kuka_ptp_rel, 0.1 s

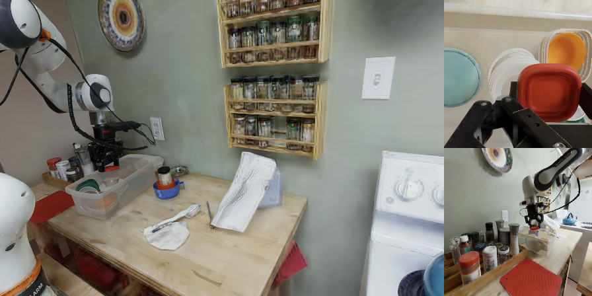R joints 12 9 21 -123 -3 120 -67, 424 267 145, -19 -10 -98, -96 -17 21, 67. Camera -72 -591 524, 78 52 -35, 52 -85 -8

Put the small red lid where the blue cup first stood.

PTP_REL {A1 -0.61, A2 -2.62, A3 -0.22, A4 -3.20, A5 0.78, A6 1.49, A7 -1.35}
GRIP(27.4)
